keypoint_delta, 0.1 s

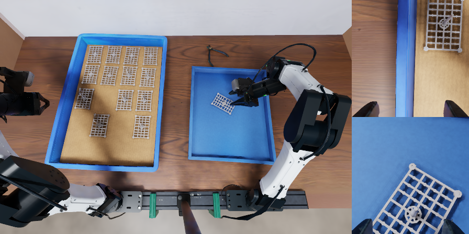R 231 717 336, -71 70 0, 1 0 100, 43. L -447 568 251, 2 90 43, 100 -2 -2, 43. Camera 794, 0 94 34, 100 0 0

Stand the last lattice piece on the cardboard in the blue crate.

R482518496498499493500503502 L500500500505500500496500500
